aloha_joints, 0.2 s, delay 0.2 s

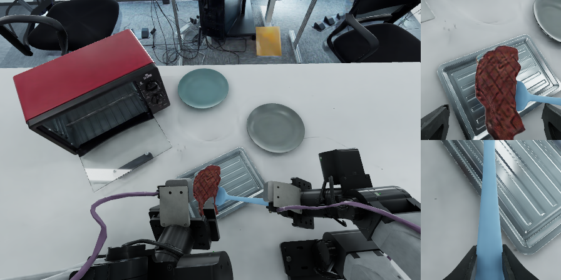R joints 1 48 15 -45 -37 -74, 123 -125 59, 16 61 -78, 98 -19 5, 16. L joints -88 50 30 -49 -44 -80, 124 65 141, 70 -23 -67, -9 -97 24, 75. Camera 53 20 591, 44 0 -90, -6 -100 -3
[-1.533, 0.876, 0.523, -0.857, -0.770, -1.393, 0.84, 0.016, 0.835, 0.263, -0.784, -0.652, -1.295, 0.17]

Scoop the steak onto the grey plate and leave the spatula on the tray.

[-1.392, 0.775, 0.558, -0.914, -0.691, -1.232, 0.84, 0.012, 0.838, 0.263, -0.789, -0.652, -1.293, 0.00]
